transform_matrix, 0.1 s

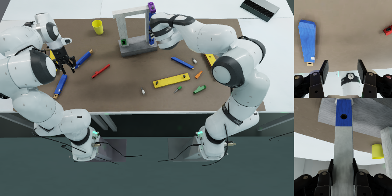R 631 -35 183, 62 48 -62, -62 79 -1, 29. L 366 499 97, -48 -13 -87, 10 -99 10, 57. Camera -226 3 1034, 40 0 -92, -1 -100 0
right matrix: -0.481 -0.616 0.624 0.631 -0.390 0.788 0.476 -0.035 -0.785 -0.015 -0.619 0.183; gripper: 0.029
left matrix: 0.871 0.097 -0.482 0.366 0.036 -0.990 -0.134 0.499 -0.491 0.100 -0.866 0.097; gripper: 0.057

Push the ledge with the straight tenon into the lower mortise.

right matrix: -0.490 -0.613 0.620 0.630 -0.385 0.790 0.478 -0.037 -0.783 -0.005 -0.623 0.177; gripper: 0.000
left matrix: 0.888 -0.034 -0.459 0.334 -0.056 -0.998 -0.035 0.537 -0.457 0.057 -0.888 0.088
